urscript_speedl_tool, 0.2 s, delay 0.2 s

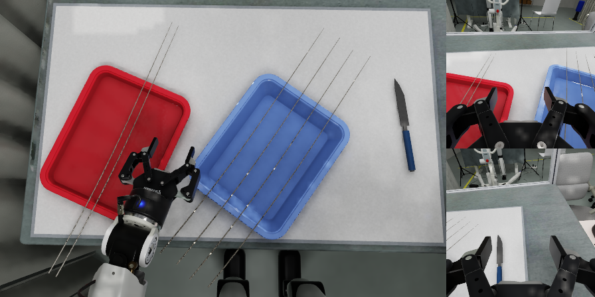R 496 621 103, 2 37 93, 100 7 -5, 77. L -102 686 109, 28 38 88, 96 -9 -26, 73. Camera 837, -1 99 15, 100 1 0

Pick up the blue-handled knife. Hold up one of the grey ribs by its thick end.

speedl(in_tool([-0.049, 0.019, 0.013, 0.10, -0.72, 0.00]), a=5) # right
rq_move(74) # right
speedl(in_tool([-0.081, 0.019, -0.079, -0.21, -0.69, 0.18]), a=5) # left
rq_move(96) # left
